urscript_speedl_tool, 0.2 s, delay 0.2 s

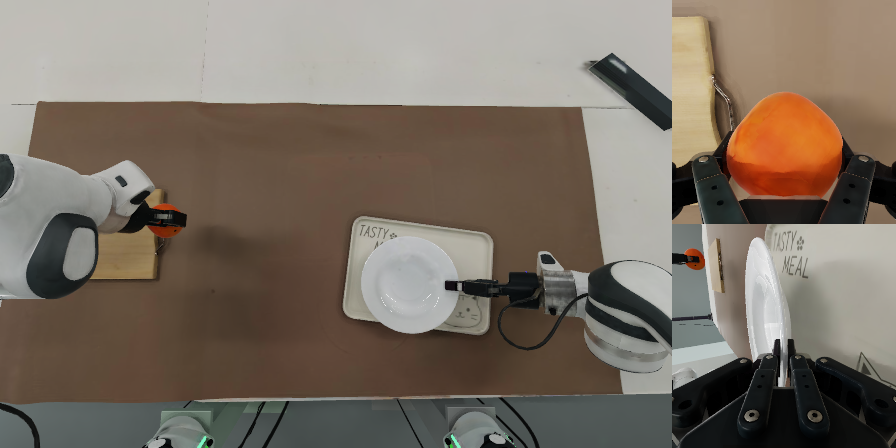R 282 660 -43, -86 51 4, 51 86 2, 9. L -376 646 102, 2 100 2, 100 -2 -4, 71. Camera 757, 2 99 15, 100 -2 0

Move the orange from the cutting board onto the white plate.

speedl(in_tool([0.017, 0.083, 0.020, -0.01, 0.02, -0.01]), a=5) # right
rq_move(255) # right
speedl(in_tool([-0.010, 0.223, 0.005, -0.03, 0.02, 0.36]), a=5) # left
rq_move(167) # left
